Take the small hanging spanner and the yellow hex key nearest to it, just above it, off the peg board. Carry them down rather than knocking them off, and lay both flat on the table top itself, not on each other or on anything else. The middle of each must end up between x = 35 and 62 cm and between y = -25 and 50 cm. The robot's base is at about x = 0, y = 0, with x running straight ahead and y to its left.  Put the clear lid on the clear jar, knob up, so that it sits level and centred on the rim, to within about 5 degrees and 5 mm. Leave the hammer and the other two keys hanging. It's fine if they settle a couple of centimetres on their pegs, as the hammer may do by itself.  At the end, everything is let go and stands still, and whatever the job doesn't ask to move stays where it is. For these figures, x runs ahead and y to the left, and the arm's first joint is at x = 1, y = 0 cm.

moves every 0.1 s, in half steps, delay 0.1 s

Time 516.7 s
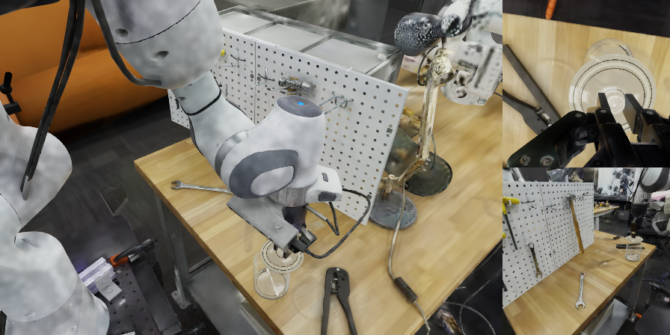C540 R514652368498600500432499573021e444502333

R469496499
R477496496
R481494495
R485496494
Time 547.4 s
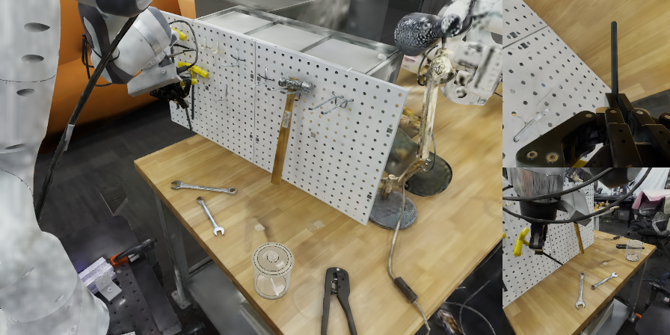C540 R452632481535591521407535501007e446512367

R481560485449466500493
R483560484450468502493
R487562484450468502493
R488562486450468502493
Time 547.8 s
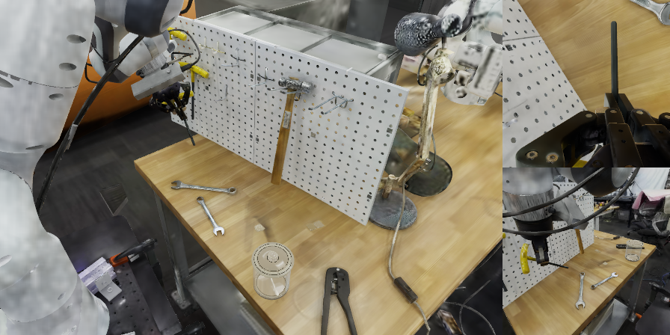C540 R450640479535593506409536478007e451519374

R490562485449468500493
R488562486449468500493
R488562488450468502493
R488562488450468502493
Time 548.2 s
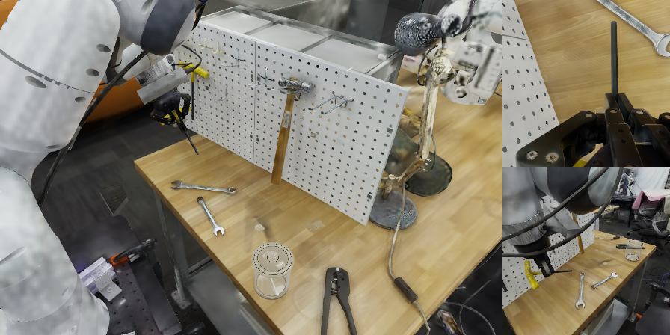C540 R449650477538592491415531456007e452528383

R490560489450468502493
R490560489449468500493
R491558491449468500493
R493558493451468500493
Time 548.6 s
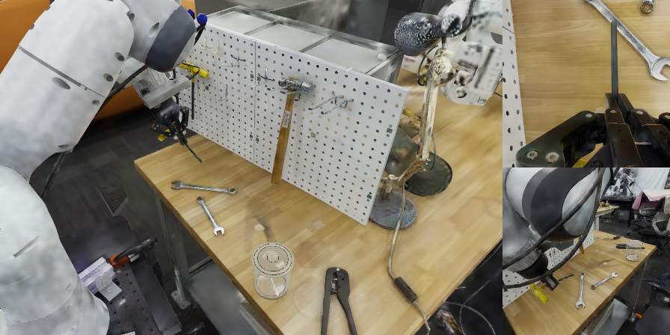C540 R448661474542588477424520438007e450538392

R495560497456472501493
R498558498464476500493
R500552500470480501493
R502534502478486499493
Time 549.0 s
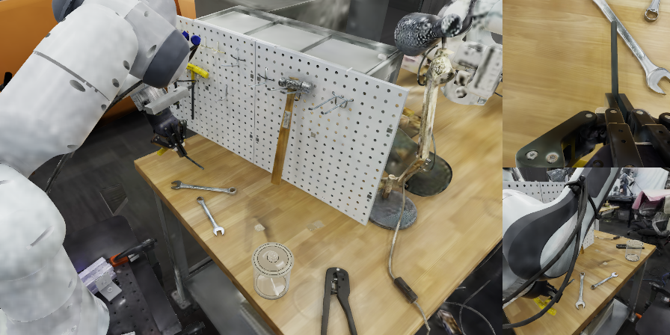C540 R446671473547582467434507425007e446549400

R503524504484492501493
R503514504488494502493
R505510503490496502493
R504506501492498501493
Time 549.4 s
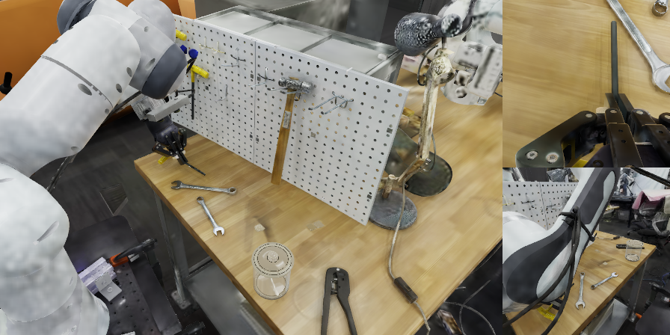C540 R446678473548580464437503422007e444555403

R502504502492498501493
R500498502492498501493
R500498502494498501493
R500500502494498501493
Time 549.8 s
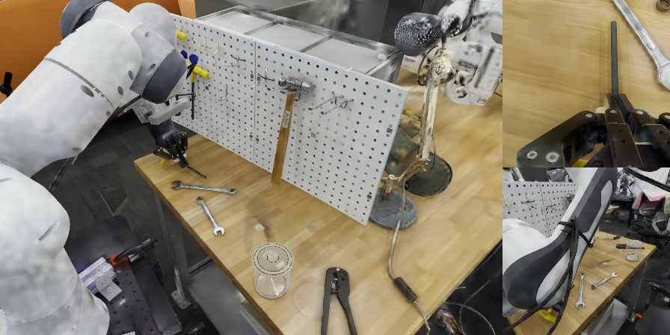C540 R447681473548580463438502422007e444558404

R500500502494498501493
R500496502
R501492504
R501488504
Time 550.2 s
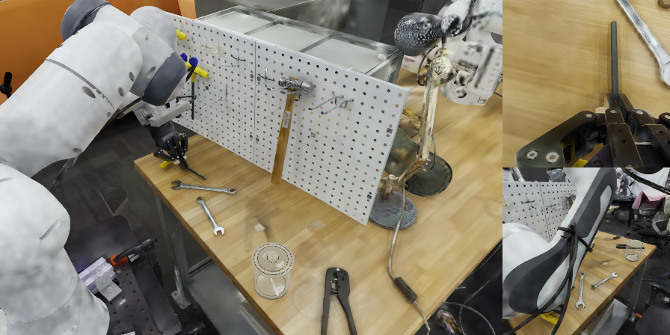C540 R447683473548579463438502422007e444559404

R501486504
R500486502
R500486500
R498490498
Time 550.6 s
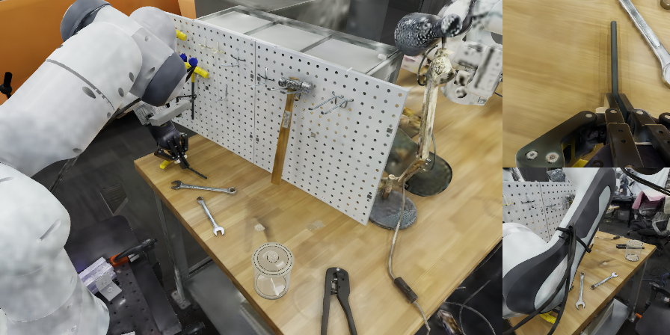C540 R447682473549579463438501421007e443559405

R495494497
R495496497
R495498495
R495498497
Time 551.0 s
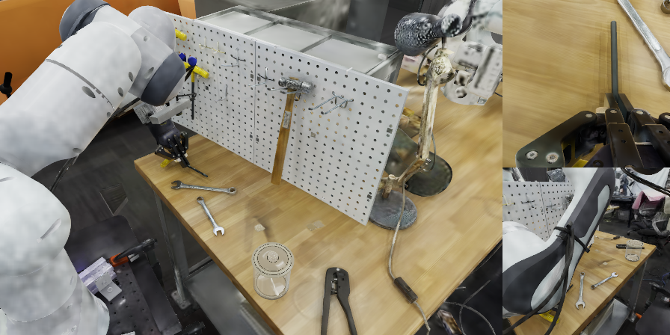C540 R447681474549578462439501421007e443559405

R495498497
R496498499
hold
hold
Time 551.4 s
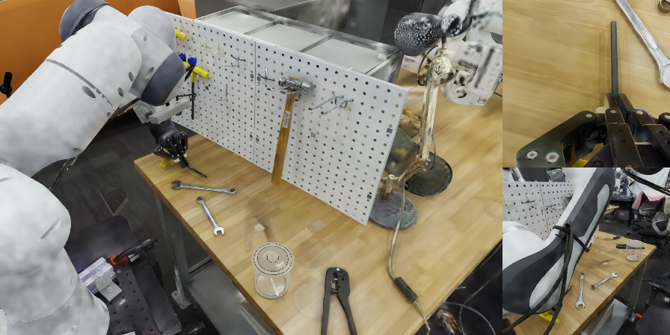C540 R447681473549579462438500421007e443559405

hold
hold
R502500498500500500527
R502500498500500500527
R502498498500500500527
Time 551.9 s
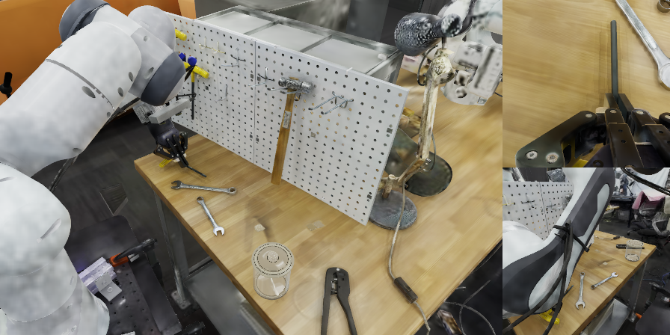C540 R447681473548579462438500421011e443559405

R502498498500500500518
R502484498500500500510
R502468498
R503438491
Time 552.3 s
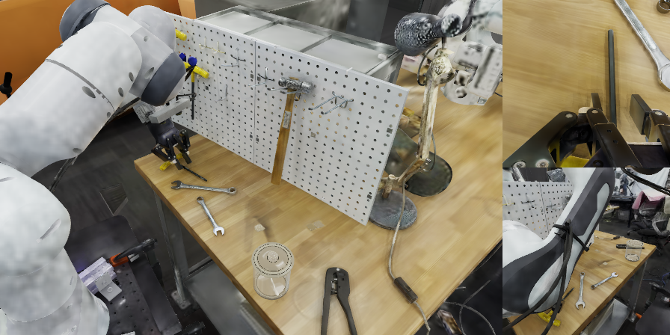C540 R447681473548579461438500422034e443559404

R506410485
R513396466
R520390448
R521408442
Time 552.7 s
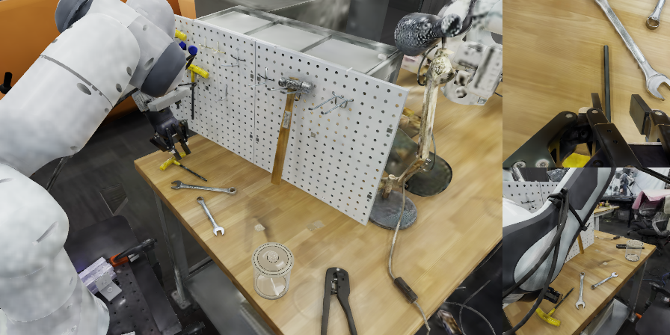C540 R447670473547579461437499422034e444552402

R519428442
R513458453
R505480467
R501496478
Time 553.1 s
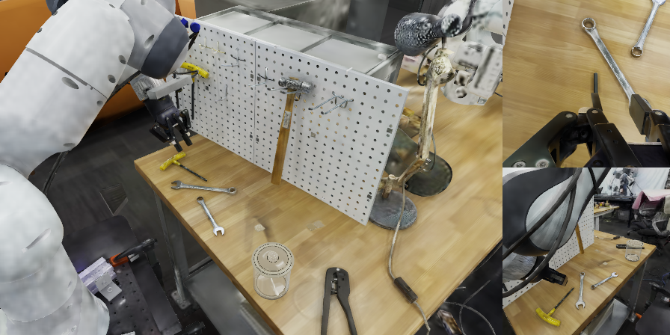C540 R450659468547579461437499422034e447543397

R498502486
R498504490
R501502492
R501500494
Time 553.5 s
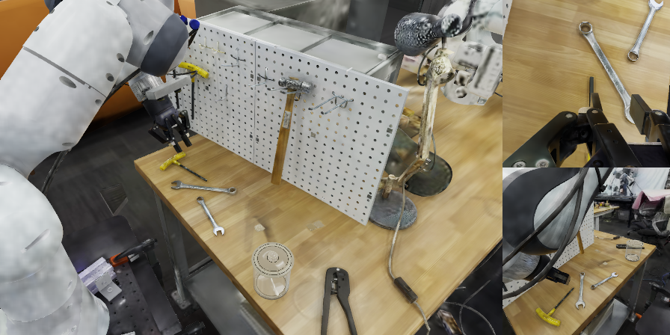C540 R450658466548578460438498422034e447541396

hold
hold
hold
hold
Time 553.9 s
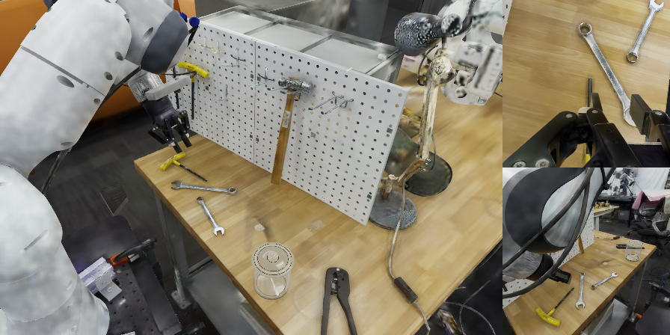C540 R450658465548579461439499421034e447540395

R500504502
R500504502
R502504502
hold
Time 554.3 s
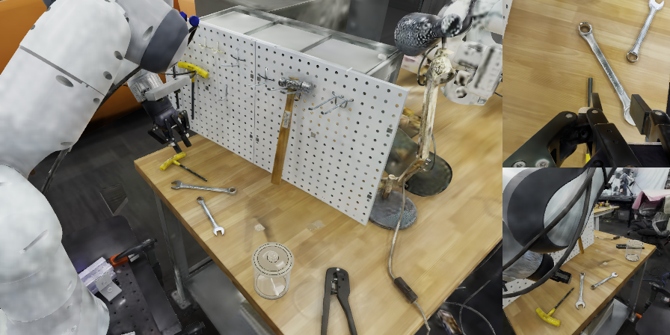C540 R450658465548579462438500421034e447539395

hold
hold
hold
hold
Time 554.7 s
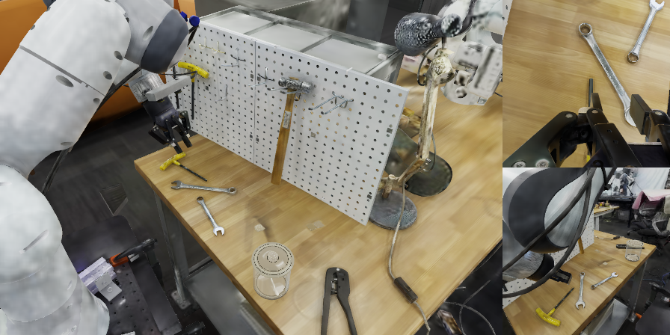C540 R450658465548579462438500421034e447539395

hold
hold
hold
hold
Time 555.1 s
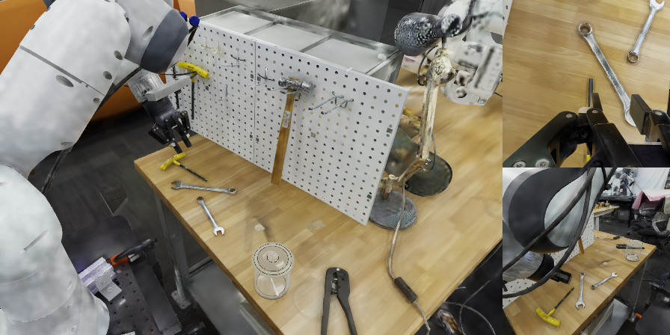C540 R450658465548579462438500421034e447540395

hold
hold
hold
hold
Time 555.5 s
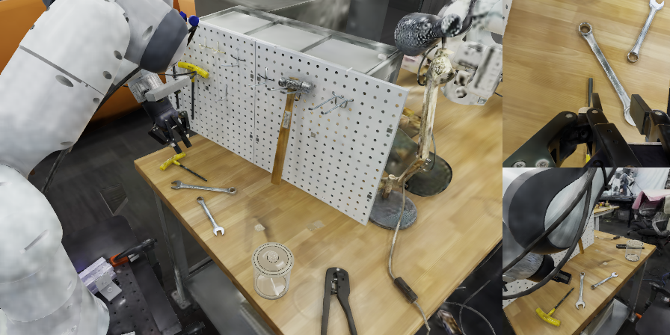C540 R450659465549579462438500421034e447540395

done
